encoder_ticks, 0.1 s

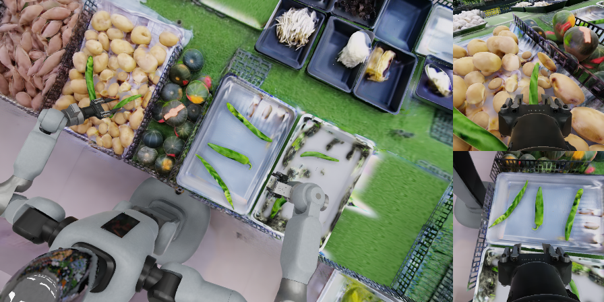R joints -111 -23 57 90 33 4 -68, 424 -401 184, 2 30 -95, 99 10 5, 51. L joints 96 -45 -51 -99 -17 25 43, 437 388 21, 64 -37 -68, -55 -83 -7, 46. Camera 392 -215 1354, 6 2 -100, 44 -90 0
781,1785,2696,3073,2426,2090,1280,51,3143,1535,1468,917,1851,2330,2534,46

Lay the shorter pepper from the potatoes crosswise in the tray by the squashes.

781,1785,2696,3073,2426,2090,1280,51,3135,1541,1484,918,1855,2344,2526,45
